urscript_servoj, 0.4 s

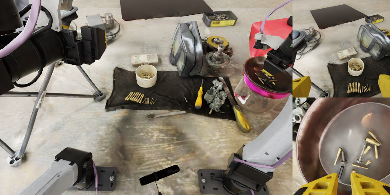R joints -26 102 99 -81 0 -59, 311 -384 186, 9 -4 -100, 53 -84 8, 15. L joints -12 37 67 -48 2 1, 216 178 377, 92 -24 -31, -25 -97 -1, 79. Camera -106 25 567, 61 3 -79, 3 -100 -1
servoj([-0.4600, 1.7837, 1.7347, -1.4206, -0.0047, -1.0245]) # right
rq_move(215) # right
servoj([-0.2089, 0.6528, 1.1698, -0.8319, 0.0387, 0.0248]) # left
rq_move(42) # left

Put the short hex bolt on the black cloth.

servoj([-0.4719, 1.7970, 1.7365, -1.4227, -0.0043, -1.0441]) # right
rq_move(212) # right
servoj([-0.2072, 0.6405, 1.1896, -0.8697, 0.0344, 0.0144]) # left
rq_move(38) # left
